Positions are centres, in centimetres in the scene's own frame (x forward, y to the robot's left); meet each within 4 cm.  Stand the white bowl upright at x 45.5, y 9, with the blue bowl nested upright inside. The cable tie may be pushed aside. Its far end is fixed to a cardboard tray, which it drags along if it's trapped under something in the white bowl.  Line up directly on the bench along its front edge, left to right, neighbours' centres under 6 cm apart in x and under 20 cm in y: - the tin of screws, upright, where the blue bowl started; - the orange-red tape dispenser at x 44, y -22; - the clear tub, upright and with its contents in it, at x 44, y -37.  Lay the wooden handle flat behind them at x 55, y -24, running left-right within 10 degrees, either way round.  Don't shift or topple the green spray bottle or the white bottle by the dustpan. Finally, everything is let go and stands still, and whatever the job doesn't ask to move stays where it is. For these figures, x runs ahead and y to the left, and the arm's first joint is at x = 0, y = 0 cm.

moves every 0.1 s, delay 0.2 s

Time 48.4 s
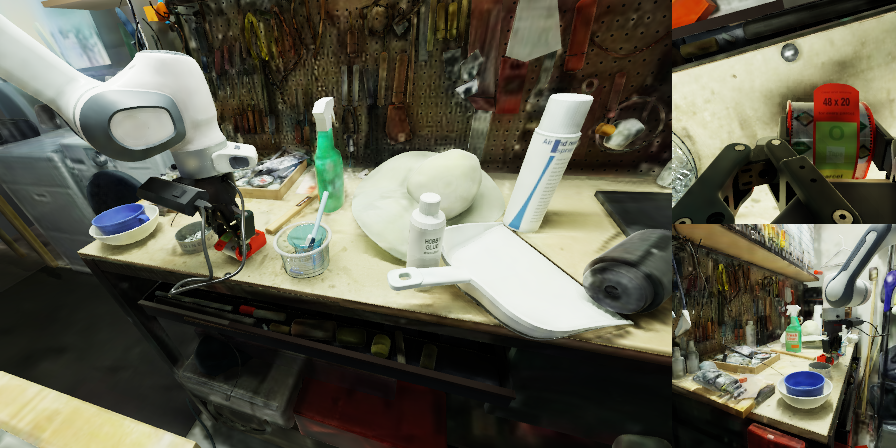C533 R440587362499600500415499552056e376450294

hold
hold
hold
hold
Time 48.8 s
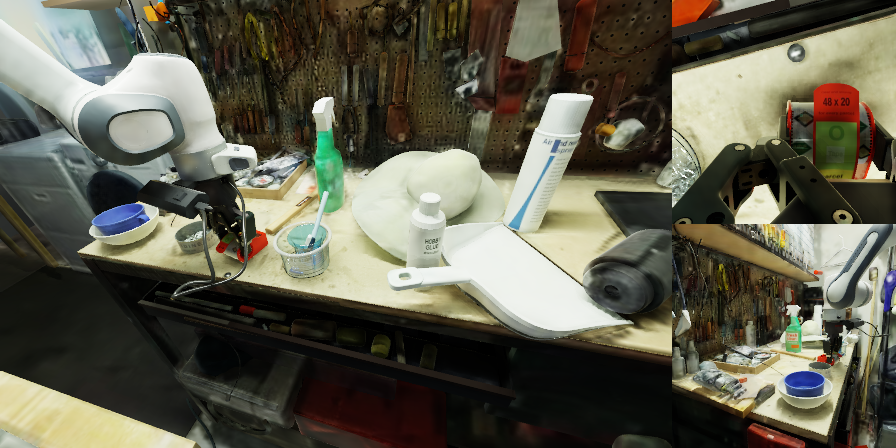C533 R440587361500600500414500552056e376450294

hold
hold
hold
hold
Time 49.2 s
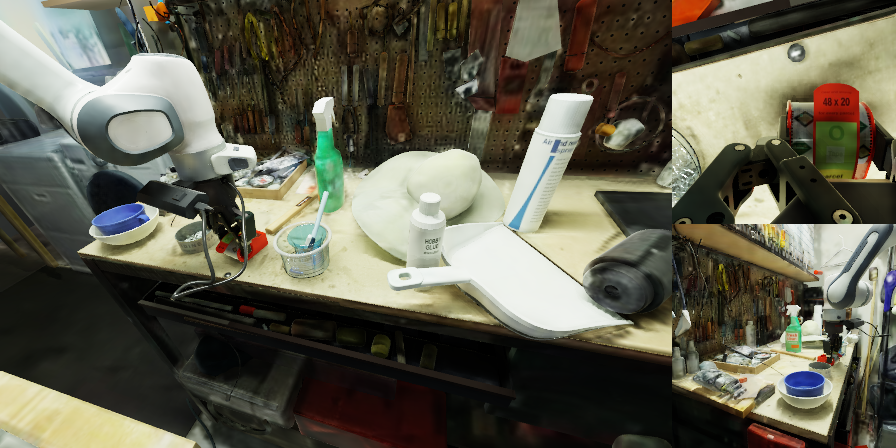C533 R440587361500600500414500552056e376449294

hold
R499499499500501500521
R499499500500501500521
R499492500500501500521
R500485501500501500513
R501464502
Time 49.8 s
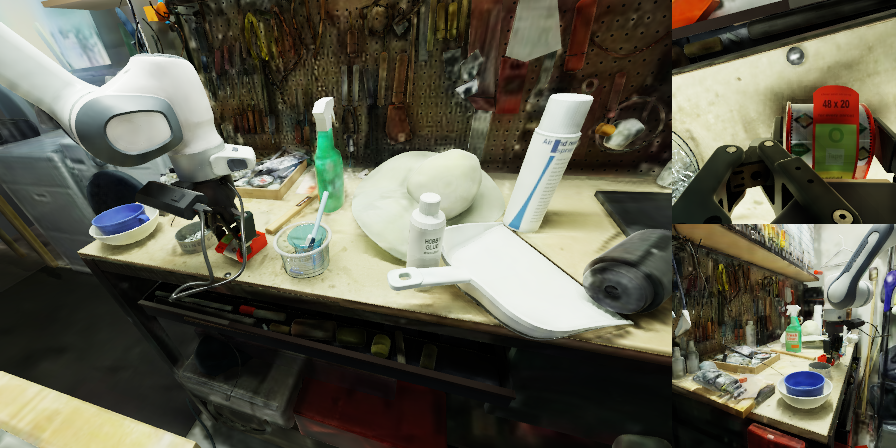C533 R440587361500600500414500552068e376449293

R501446501
R508439511501502500500
R516439522502504499500
R528457540504506497476
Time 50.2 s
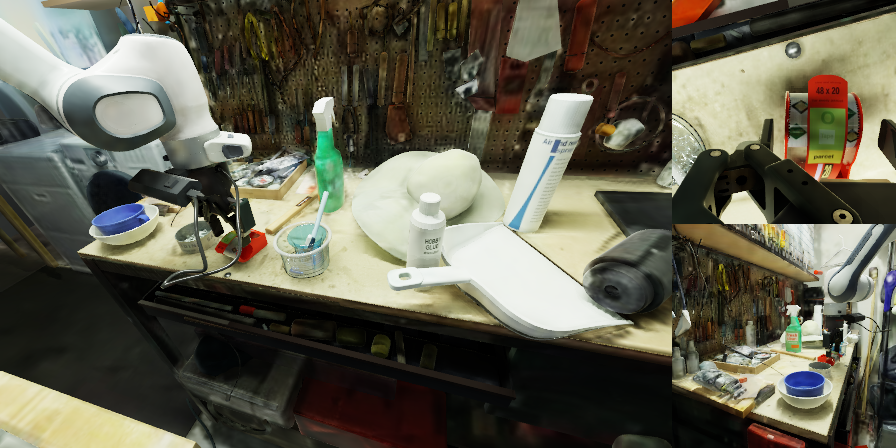C533 R440577362501600501415500552077e373448289

R538476555505508496475
R540493558505508497479
R540504559504508498489
R534509550504506499500
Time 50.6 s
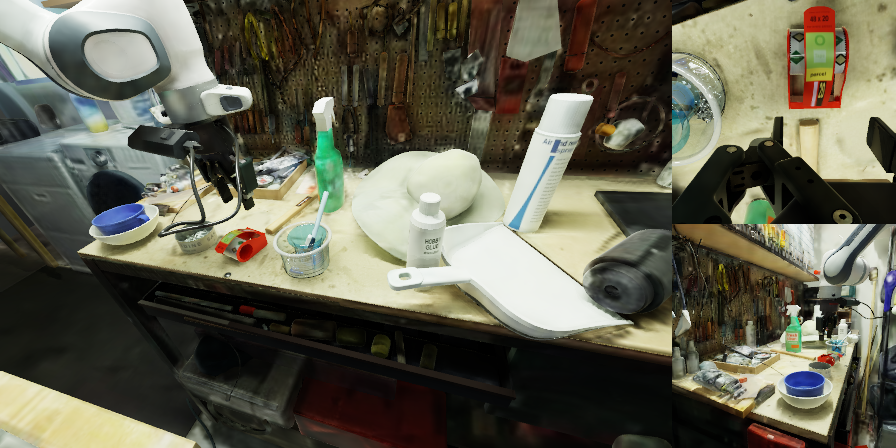C533 R446565371506600507417501556058e371447287

R527509542503505500500
R518507530502503501500
R511504522502502501500
R507503517502502501500
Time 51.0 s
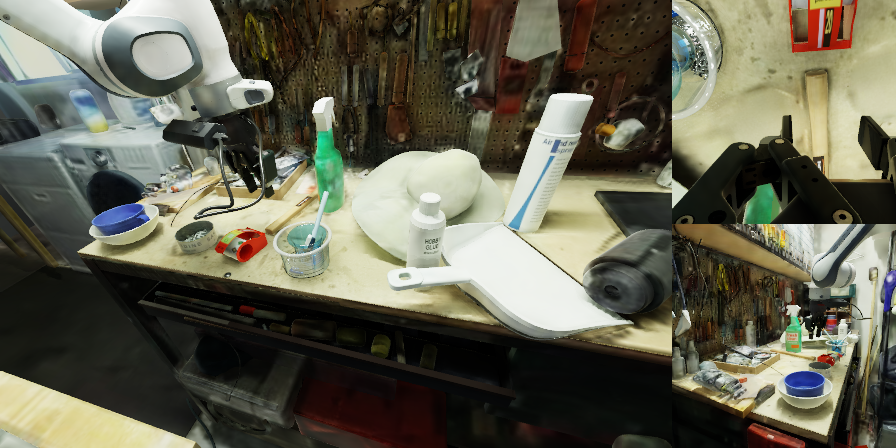C533 R455566382510599509421502561052e376450296

R505502514502502501500
R504502513
R504502512
R503503511
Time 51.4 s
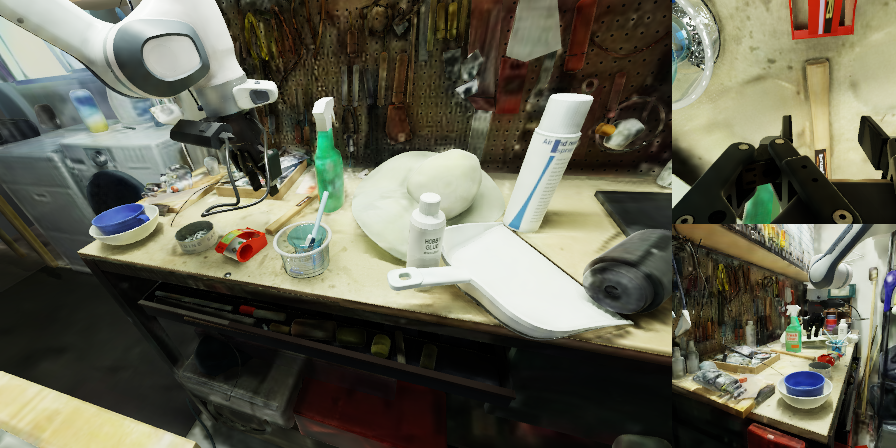C533 R456566383510599510421502561052e378451298

R502503508
R501502505
R500501502
hold
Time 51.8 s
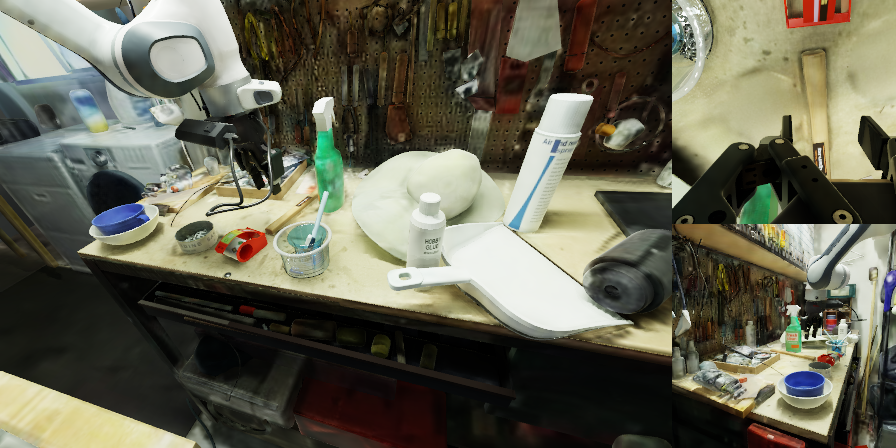C533 R457566386509599510422501562052e379452299

hold
R500499498
R500499498
R500499498
R500499498
R500499498
R500499498
R499499499
R499499499
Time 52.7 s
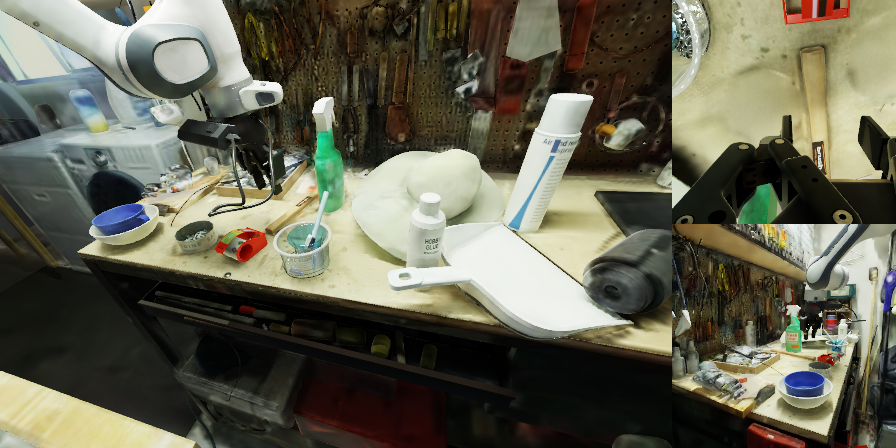C533 R457567386509599511422501562052e379452300

R499499499
R499503500502496499500
R500508502505493497500
R500524505508488495500
R500539506511485493500
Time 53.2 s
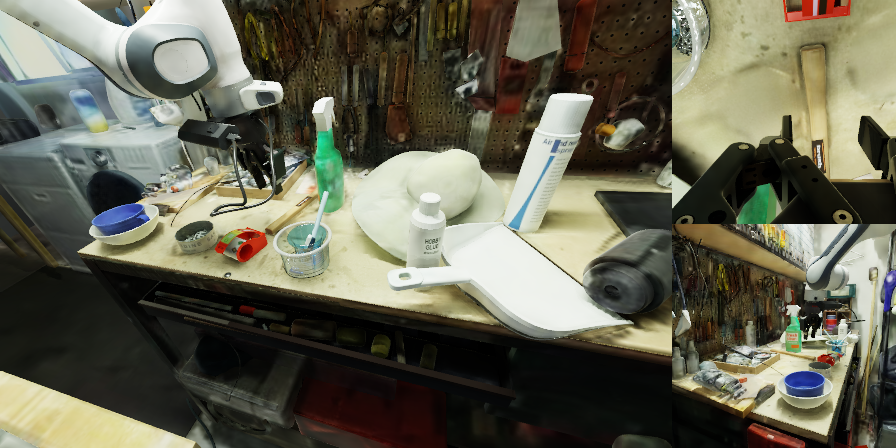C533 R458567387510599513420500561052e379452300

R502550507508488495500
R504555507504492496500
R506549508501496498500
R506541510
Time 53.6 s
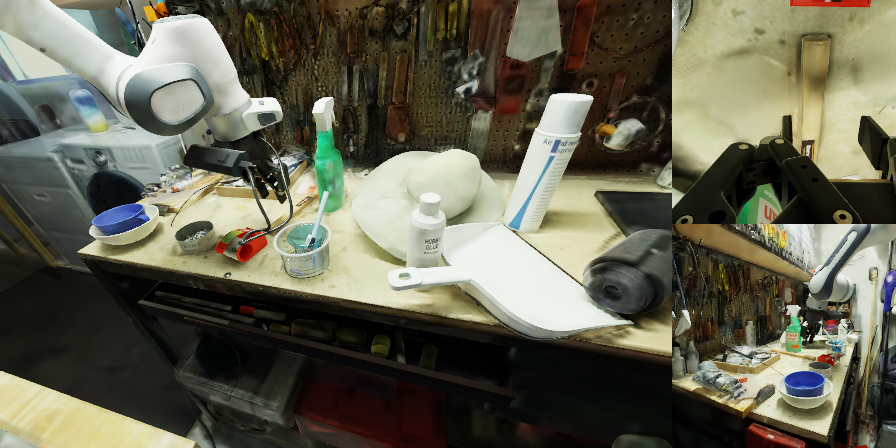C533 R458578389513596524414499551052e382454302

R505530509
R506521509
R506513508
R505508507
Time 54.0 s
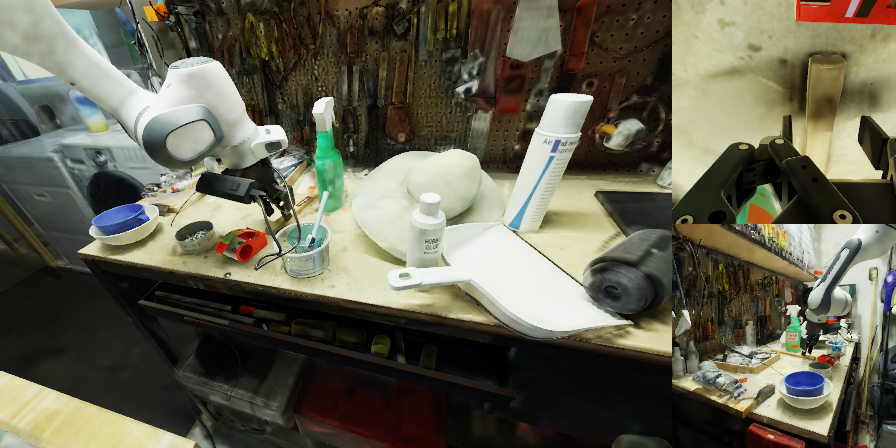C533 R458587390514596524414500550052e385457307

R504505506
R504504505
R503505504
R503505504
